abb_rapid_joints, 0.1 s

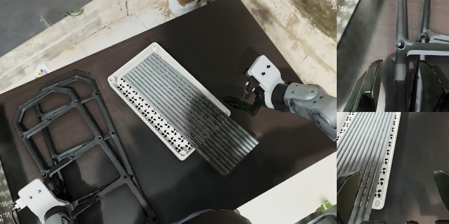R joints -7 -73 0 -4 61 23 25, 309 -261 125, 72 37 -59, 43 -90 -4, 82. L joints -12 41 -7 -9 -55 30 28, 318 240 30, 79 13 -60, 17 -99 1, 41. Camera 126 14 729, 31 -16 -94, -46 -89 0
T_ROB_R: MoveAbsJ [-6.5,-72.5,0.4,-3.8,61.0,23.3,25.5], vmax, fine, tool0;
T_ROB_R: g_MoveTo 81.8;
T_ROB_L: MoveAbsJ [-11.6,41.3,-7.4,-9.0,-54.8,30.0,28.4], vmax, fine, tool0;
T_ROB_L: g_MoveTo 41.3;

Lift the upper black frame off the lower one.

T_ROB_L: MoveAbsJ [-11.7,40.2,-8.9,-6.4,-52.3,27.3,26.6], vmax, fine, tool0;
T_ROB_L: g_MoveTo 40.3;
